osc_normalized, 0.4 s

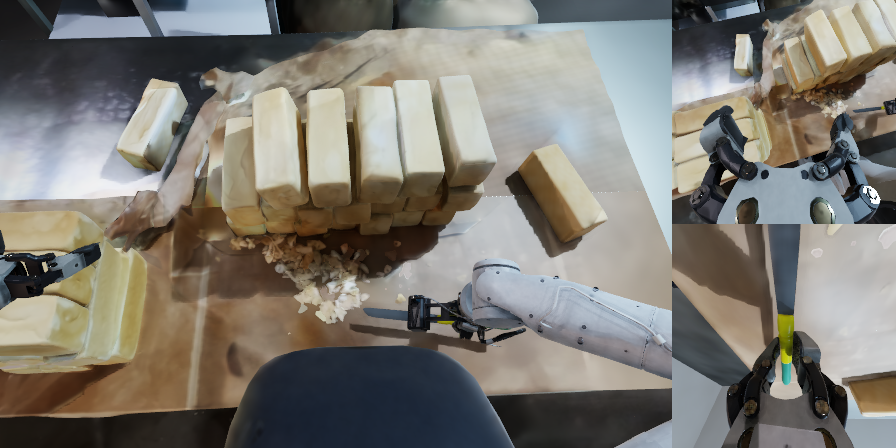R 292 -271 66, -2 0 -100, 99 -15 -2, 17. L 353 348 482, 77 -22 -60, -26 -97 2, 120. Camera 168 1 922, 39 -2 -92, -4 -100 0

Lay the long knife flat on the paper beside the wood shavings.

[0.087, -0.564, -0.055, 0.000, 0.000, 0.130, 0.98, 0.000, 0.000, 0.000, 0.000, 0.000, 0.000, -1.00]
